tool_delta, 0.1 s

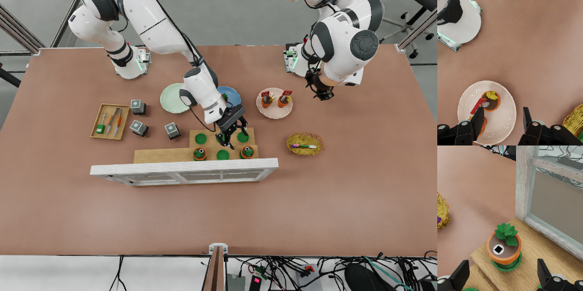R 80 776 288, 53 68 -52, -70 0 -71, 86. L 393 693 495, 11 95 29, 53 19 -83, 54. Camera 935, -2 94 33, 100 2 0

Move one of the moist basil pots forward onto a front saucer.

R501498530500500500500 L500500500500500500501
